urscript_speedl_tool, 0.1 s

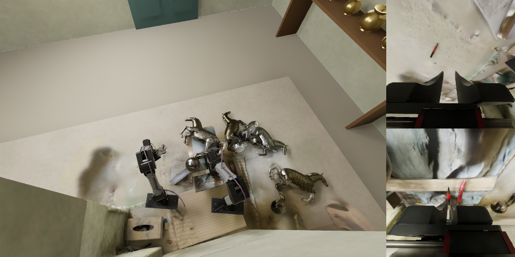R 153 1402 358, -3 99 13, 97 0 26, 7. L -344 1497 488, 7 100 5, 57 0 -82, 32. Camera 1672, 0 88 47, 100 0 0

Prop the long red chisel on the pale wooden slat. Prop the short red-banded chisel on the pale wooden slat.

speedl(in_tool([0.004, -0.005, 0.003, 0.00, 0.00, 0.00]), a=5) # right
rq_move(255) # right
speedl(in_tool([-0.042, -0.039, 0.065, -0.10, -0.01, 0.20]), a=5) # left
rq_move(159) # left
